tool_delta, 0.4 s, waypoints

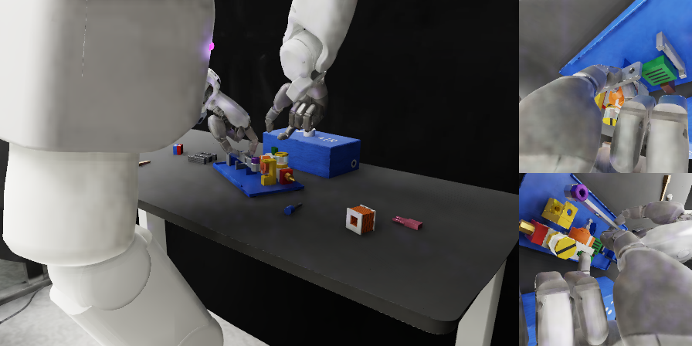R 38 216 1009, -63 78 -2, -69 -57 -45, 27, tips -42 -81 195, -38 -114 195, -19 -80 97, 0 -82 92, 20 -87 81. L -47 288 1064, 8 98 -15, 91 -2 40, 4, tips -37 94 189, -36 103 190, -17 78 100, 1 80 93, 21 82 84. Camera 347, 0 30 95, 100 0 0

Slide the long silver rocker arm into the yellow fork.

R501500500500500500502t500499500i500501500m500500500 L500501505501500499496r500500500
